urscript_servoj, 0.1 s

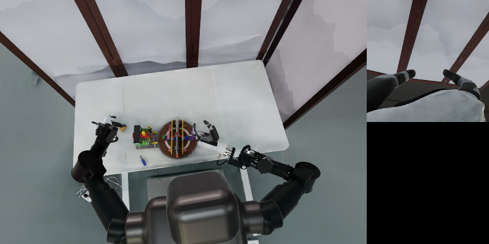R joints 39 -42 21 107 122 4 -22, 396 -72 282, 97 15 21, -7 94 -35, 39, tips -32 126 185, -37 179 193, -34 130 137, -57 133 135, -75 133 133. L joints -75 31 29 -50 -5 14 22, 535 352 57, 38 -63 -68, 70 68 -23, 74, tips 53 110 187, 57 197 188, 48 129 136, 70 130 131, 89 132 128. Camera 40 19 1244, 36 -2 -93, -8 -100 -2
servoj([0.6796, -0.7394, 0.3587, 1.8647, 2.1256, 0.0748, -0.3907]) # right
rq_move(148) # right
set_thumb([-0.032, 0.126, 0.185]) # right
set_index([-0.037, 0.179, 0.193]) # right
set_middle([-0.034, 0.130, 0.137]) # right
set_ring([-0.057, 0.133, 0.135]) # right
set_little([-0.075, 0.133, 0.133]) # right
servoj([-1.3131, 0.5336, 0.4980, -0.8783, -0.0792, 0.2367, 0.3803]) # left
rq_move(51) # left
set_thumb([0.053, 0.110, 0.187]) # left
set_index([0.057, 0.197, 0.188]) # left
set_middle([0.048, 0.129, 0.136]) # left
set_ring([0.070, 0.130, 0.131]) # left
set_little([0.089, 0.132, 0.128]) # left

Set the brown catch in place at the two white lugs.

rq_move(136) # right
servoj([-1.3201, 0.5536, 0.5470, -0.9016, 0.0177, 0.1935, 0.2938]) # left
rq_move(103) # left
set_thumb([0.052, 0.115, 0.186]) # left
set_index([0.056, 0.190, 0.190]) # left
set_ring([0.069, 0.130, 0.131]) # left
